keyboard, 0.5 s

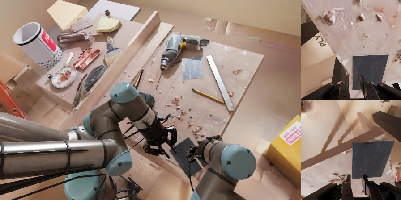R -49 806 303, -35 82 46, -86 -9 -50, 26. L -145 805 288, 28 90 -33, 86 -9 50, 26. Camera 858, -22 82 53, 96 26 0

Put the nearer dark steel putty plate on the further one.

R> a6 f15 w9 x1 L> d7 f16 s3
